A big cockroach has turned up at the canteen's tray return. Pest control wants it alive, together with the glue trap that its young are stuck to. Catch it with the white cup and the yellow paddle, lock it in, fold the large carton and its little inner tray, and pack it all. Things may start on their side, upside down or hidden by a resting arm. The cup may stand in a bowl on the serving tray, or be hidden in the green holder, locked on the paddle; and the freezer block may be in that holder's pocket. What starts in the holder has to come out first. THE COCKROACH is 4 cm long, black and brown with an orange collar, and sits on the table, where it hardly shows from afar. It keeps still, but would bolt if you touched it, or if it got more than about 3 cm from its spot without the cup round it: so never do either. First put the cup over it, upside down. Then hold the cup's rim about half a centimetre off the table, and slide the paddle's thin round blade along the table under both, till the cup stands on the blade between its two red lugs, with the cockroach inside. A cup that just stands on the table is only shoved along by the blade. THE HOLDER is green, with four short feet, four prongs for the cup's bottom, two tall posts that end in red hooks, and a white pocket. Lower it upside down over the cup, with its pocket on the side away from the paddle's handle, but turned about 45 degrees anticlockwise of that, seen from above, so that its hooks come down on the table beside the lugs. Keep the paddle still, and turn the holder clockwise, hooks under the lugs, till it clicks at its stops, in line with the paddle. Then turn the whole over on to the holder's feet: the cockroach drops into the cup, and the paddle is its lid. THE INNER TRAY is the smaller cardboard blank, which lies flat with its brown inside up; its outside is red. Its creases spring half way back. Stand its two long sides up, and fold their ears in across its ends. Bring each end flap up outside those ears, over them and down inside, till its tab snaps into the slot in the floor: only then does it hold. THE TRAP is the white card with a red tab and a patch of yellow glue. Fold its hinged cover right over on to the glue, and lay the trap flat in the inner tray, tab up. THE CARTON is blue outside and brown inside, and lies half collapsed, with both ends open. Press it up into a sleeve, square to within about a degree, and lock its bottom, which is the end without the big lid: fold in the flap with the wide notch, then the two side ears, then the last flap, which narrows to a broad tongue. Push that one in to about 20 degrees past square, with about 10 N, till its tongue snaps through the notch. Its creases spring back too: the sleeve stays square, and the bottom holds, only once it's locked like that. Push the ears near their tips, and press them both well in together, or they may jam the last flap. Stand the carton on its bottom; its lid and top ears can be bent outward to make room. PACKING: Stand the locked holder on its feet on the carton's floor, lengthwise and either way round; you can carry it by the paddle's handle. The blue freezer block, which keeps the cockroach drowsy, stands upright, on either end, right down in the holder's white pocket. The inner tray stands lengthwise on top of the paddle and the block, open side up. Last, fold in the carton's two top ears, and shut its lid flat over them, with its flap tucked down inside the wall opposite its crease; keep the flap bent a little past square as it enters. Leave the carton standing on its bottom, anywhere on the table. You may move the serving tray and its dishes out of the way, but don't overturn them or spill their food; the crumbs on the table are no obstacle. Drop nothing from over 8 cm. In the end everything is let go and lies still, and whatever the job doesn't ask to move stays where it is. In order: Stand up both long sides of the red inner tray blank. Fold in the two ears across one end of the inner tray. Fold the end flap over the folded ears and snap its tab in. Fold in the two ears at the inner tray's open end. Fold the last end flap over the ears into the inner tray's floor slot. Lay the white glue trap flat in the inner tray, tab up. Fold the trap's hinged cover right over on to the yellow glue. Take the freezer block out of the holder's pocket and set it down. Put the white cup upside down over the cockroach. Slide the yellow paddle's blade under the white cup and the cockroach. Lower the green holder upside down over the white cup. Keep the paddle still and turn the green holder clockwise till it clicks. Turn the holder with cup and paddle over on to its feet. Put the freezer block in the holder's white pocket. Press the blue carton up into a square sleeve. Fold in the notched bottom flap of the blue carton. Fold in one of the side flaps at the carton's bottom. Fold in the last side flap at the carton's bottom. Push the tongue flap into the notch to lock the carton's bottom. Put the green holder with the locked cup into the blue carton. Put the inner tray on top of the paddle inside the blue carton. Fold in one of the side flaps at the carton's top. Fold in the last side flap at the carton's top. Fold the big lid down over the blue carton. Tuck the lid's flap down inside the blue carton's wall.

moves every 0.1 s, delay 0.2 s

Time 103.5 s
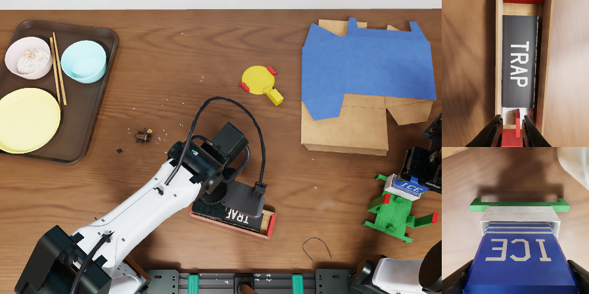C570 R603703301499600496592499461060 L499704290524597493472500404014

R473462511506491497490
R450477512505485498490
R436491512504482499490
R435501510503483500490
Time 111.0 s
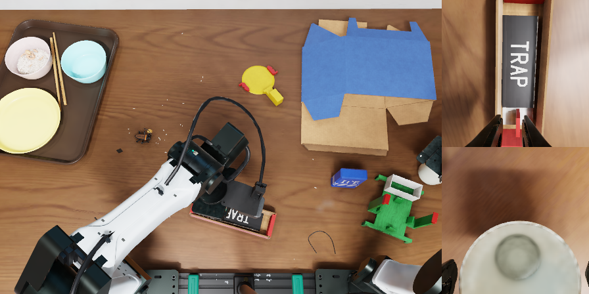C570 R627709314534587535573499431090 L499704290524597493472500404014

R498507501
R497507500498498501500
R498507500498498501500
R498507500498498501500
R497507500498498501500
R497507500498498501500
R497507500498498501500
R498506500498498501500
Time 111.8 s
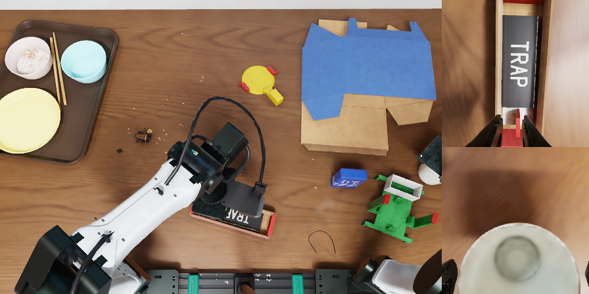C570 R628710314534587536573499431090 L499704290524597493472500404014

R498506500498498501500
R498506500498498501500
R498506500498498501500
R498506500498498501500
R498506500498498501500
R498506500498498501500
R498504501
R498502501
R498501501
R499501501
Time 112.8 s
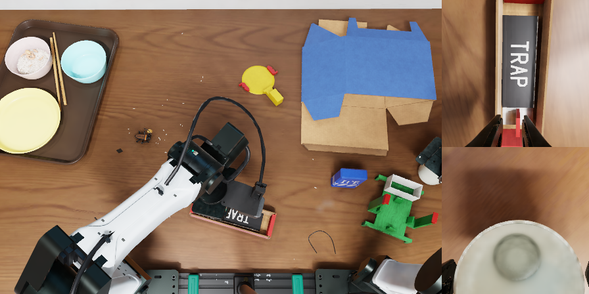C570 R627711314534588535573499432090 L499704290524597493472500404014

R499501501
R498501501
R498501501
R499500502500500500470 L508495508500500495540
R500498502500500500470 L515490515500500490540
R500498502500499500485 L527479525499500482540
R500499502500499500486 L536472531499501476537
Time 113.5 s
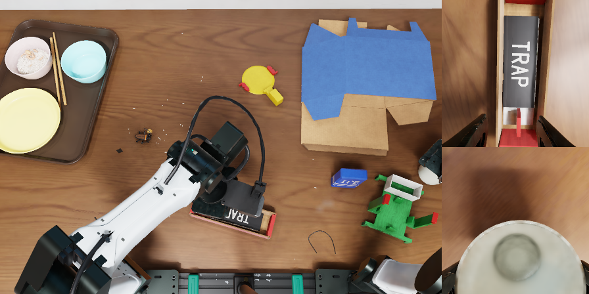C570 R627711314534588535573499432075 L499703291525596493473500404043

R500499502500500500486 L541468533498502473526
R500499502 L542467531498503472508
R502483505502500499490 L543466531497503471500
R503467507503500497490 L542466530497503470500
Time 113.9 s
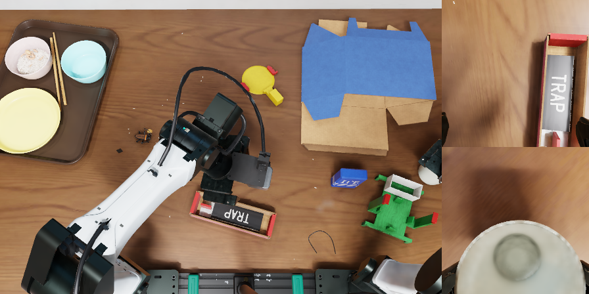C570 R627711314534588535574499432075 L509693303547588497477509403089

R498448514504499500490 L542465530496503470500
R495431523507499501490 L541465528495503470500
R492423534508501505490 L541465528494502470500
R486426539508502509490 L540465527492502471500
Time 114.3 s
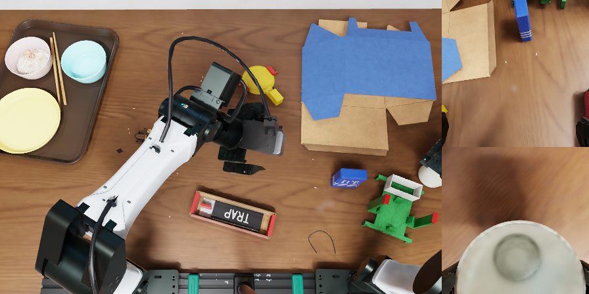C570 R626705312530590531574499432075 L522681317572569500480521404090

R483428541508503512490 L538466526491502472500
R481434539507504514490 L537467526490502473500
R475437537507504516490 L526475516489503480500
R470438536507504518490 L517484508488503487500
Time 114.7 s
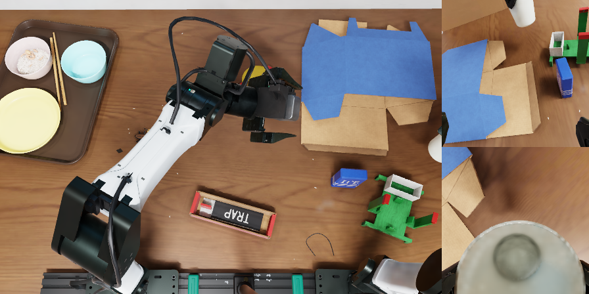C570 R622683322521592532573507432075 L536667329591540502488533406090

R455449529508505526490 L509494502489502493500
R442459524508507533490 L505500501491502497500
R428472513507507539490 L503506500493501500500
R420479507507508543490 L503507501496501500500
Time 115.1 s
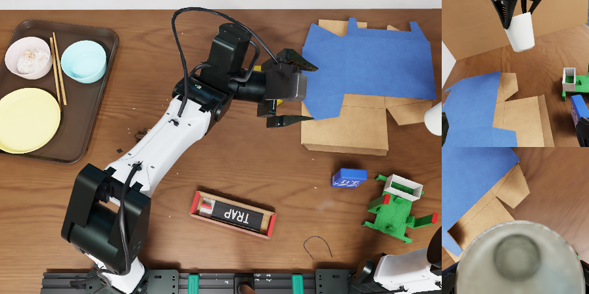C570 R611666330499594534565527429075 L541659333597525499491529405090

R417482503507508545490 L503508502496501500500
R414482498506507547490 L503508502497501500500
R414478498506507547490 L503508502497501501500
R413477496505507548490 L503508502
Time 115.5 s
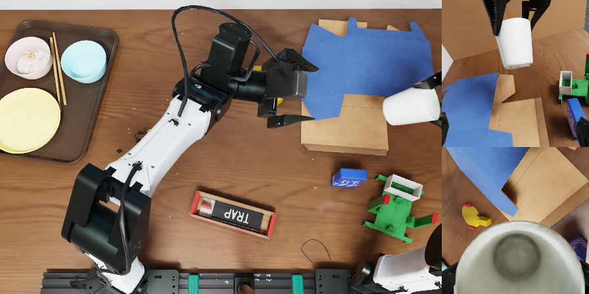C570 R589665332465585540543553426075 L541659332597525498491527404090

R433482496501506540490 L503508502
R453486494497506532490 L503508503
R474488496497504520490 L503508503
R483489495497502513490 L503508503
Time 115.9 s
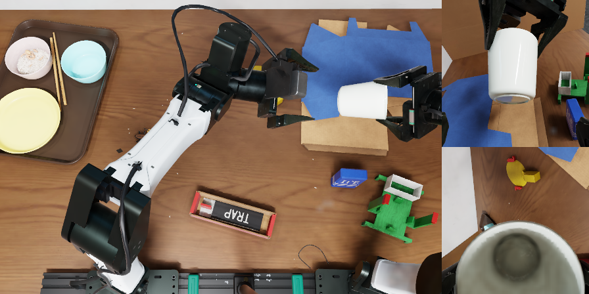C570 R569663333440564548515567428075 L541658332597525498491527404090

R487487495500500507490 L503508502
R489488496501499505490 L503509502
R490489496502498503490 L502508502
R491490496502498503490 L502506501
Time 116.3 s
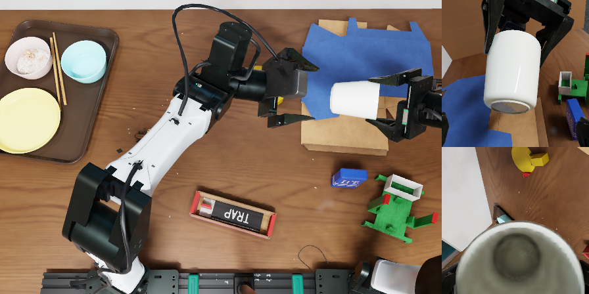C570 R567663332436561547506565425075 L541659333597525498491526404090

R491490496502498502490 L502506501
R491490497502498502490 L502506501
R491490497502498502490 L502505501
R491490496502498502490 L502505501
R491490496502498502490 L502506501
R491490497502498502490 L502505501
R491490497502498502490 L502506501
R491490496502498502490 L502505501
R491490496502498502490 L502505501
R491490497502498502490 L502505501
R491490497502498502490 L502505501
R491490496502498502490 L502505501
R491490497502498502490 L501505501
R491490497502498502490 L501503500
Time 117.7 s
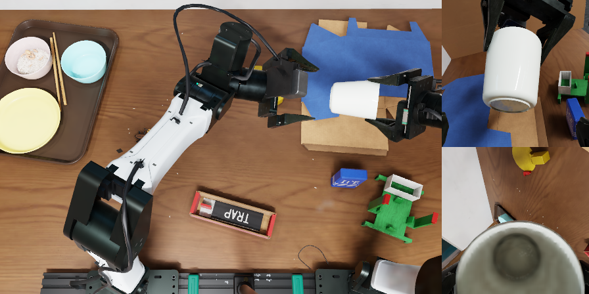C570 R567663332436560547506565425075 L541659333597525497491526404090

R491490496502498502490
R491490497502498502490
R491490497502498502490
R491490497502498502490
R491490496502498502490
R495495499501499501490 L506503498499502500500
R501501501500501500490 L511505497498504501500
